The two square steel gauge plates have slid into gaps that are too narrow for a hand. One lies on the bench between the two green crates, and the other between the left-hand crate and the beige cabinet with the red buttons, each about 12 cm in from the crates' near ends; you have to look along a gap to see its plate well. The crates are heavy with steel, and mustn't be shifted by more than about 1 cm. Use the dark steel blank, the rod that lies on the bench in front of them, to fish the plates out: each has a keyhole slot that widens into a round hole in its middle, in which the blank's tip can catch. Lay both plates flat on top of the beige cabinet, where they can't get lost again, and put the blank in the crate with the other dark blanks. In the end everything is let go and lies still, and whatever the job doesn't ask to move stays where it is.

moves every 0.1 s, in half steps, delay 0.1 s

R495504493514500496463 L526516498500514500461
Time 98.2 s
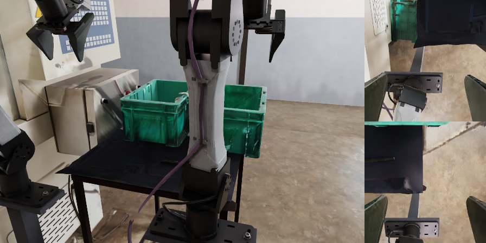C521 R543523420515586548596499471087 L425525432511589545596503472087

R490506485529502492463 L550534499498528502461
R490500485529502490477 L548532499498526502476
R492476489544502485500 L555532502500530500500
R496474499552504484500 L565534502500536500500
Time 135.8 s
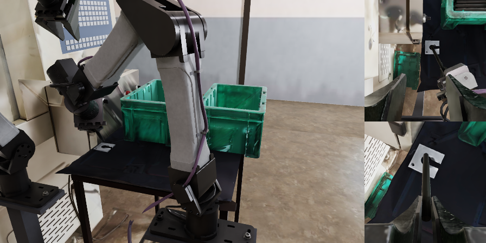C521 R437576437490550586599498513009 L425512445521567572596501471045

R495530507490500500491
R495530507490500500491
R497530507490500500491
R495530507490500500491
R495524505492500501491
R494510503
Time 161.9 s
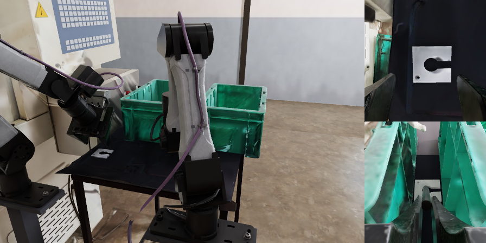C521 R507579464528499596596501472009 L432592445514576564597501477070

L508510497
L512508500503498495500
L515506504505498495500
L515504508507498493500
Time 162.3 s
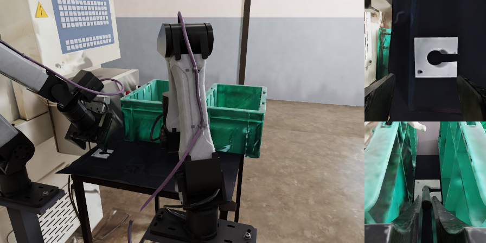C521 R507579464528499596596501472009 L431596443513578561597503476070

L516504510509496493500
L516500512509496493500
L516500512509496493500
L514500514509494493500
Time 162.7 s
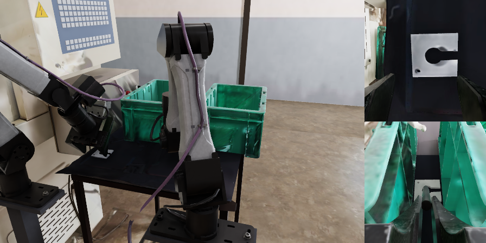C521 R507579464528499596596501472009 L431598442513578561597503475070

L514500514509494493500
L512502514509496493500
L510504515509496493500
L508506511507496495500
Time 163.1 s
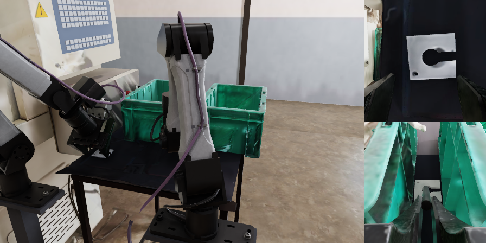C521 R507579464528499596596501472009 L432600443514577562597502475070

L505512507506496497500
L505512507506496497500
L501514504
L498514498
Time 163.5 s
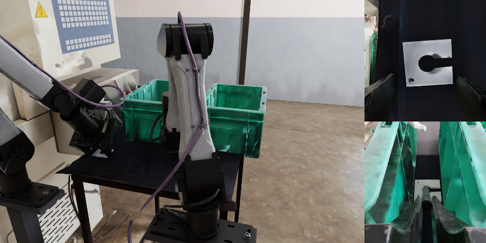C521 R507579464528500596596501472009 L434600444516575564597500476070

L500500500500500500500
L500500500
L500498498
L500496498
L500496498
R499504494498502498491 L502496498500500500460
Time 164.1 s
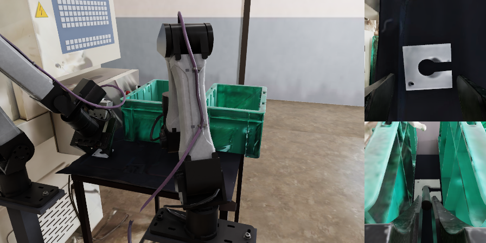C521 R507579464528500596596501472009 L434600445516574565597500476070

R500508490495504497491 L502496498500500500460
R500510486495504497491 L500496498500500500460
R497512482493502497491 L500496498500500500460
R497512478491504497491 L502498498500500500460
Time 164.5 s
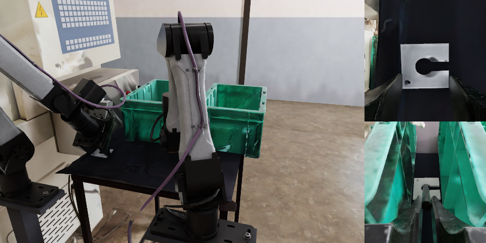C521 R508580463528500596596501472009 L434600445516574565597500476053

R494512475490504498491 L502498500500500500460
R490512475490504500491 L500468500
R490512475490504500491 L500438498
R493512479490504500491 L502414500
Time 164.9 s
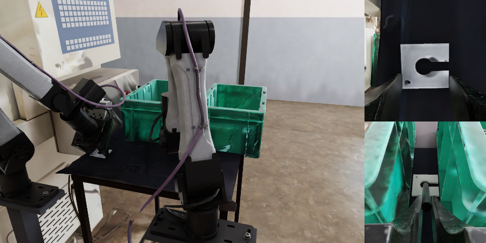C521 R507580460528503596596500472009 L433599444515576564597501476053

R492512477490504500491 L507400505505500495490
R492514475488504500491 L502402500
R490516473488504500491 L497410494
R492516473488504500491 L495410495498500500490
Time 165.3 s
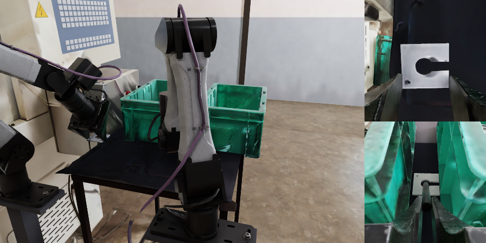C521 R506580457528505596596500472009 L433585444516575565597500476053

R492516471488504500491 L497406496
R492516471488504500491 L497408496
R492516471488504500491 L497404496
R494516471488504500491 L495404495502502498490
